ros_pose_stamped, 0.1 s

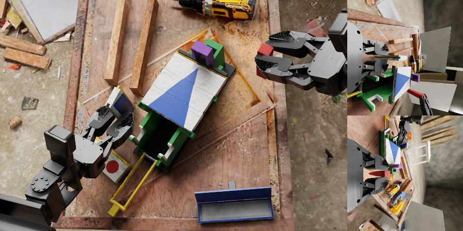R 469 -218 163, 70 57 -42, 63 -77 0, 22. L 491 105 63, 65 -62 -43, -69 -73 1, 15. Camera 141 -52 849, 36 5 -93, -29 -94 -17
right_pose: {position: {x: 0.4691, y: -0.2183, z: 0.1634}, orientation: {x: -0.794, y: -0.285, z: -0.506, w: 0.179}}
right_gripper: {position: 0.0218}
left_pose: {position: {x: 0.4909, y: 0.1053, z: 0.0635}, orientation: {x: 0.786, y: -0.309, z: 0.495, w: 0.202}}
left_gripper: {position: 0.0150}

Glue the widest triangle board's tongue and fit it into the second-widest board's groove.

right_pose: {position: {x: 0.4691, y: -0.2181, z: 0.1634}, orientation: {x: -0.795, y: -0.285, z: -0.506, w: 0.179}}
right_gripper: {position: 0.0057}
left_pose: {position: {x: 0.4702, y: 0.1297, z: 0.1158}, orientation: {x: 0.784, y: -0.310, z: 0.499, w: 0.199}}
left_gripper: {position: 0.0080}
